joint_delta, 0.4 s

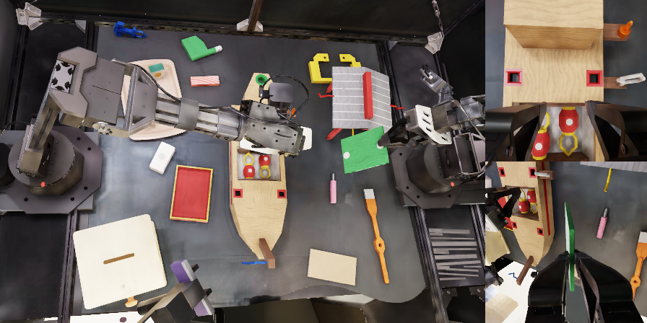R joints -1 -47 46 -2 59 92, 4 -230 223, 5 53 -85, -1 -85 -53, 5. L joints -4 26 -7 24 71 -102, 44 -9 103, 37 -7 -93, -1 -100 7, 39. Camera -255 197 861, 31 -18 -93, -4 -98 18

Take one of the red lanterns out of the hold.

R500500500500500500495 L470528515504475461496
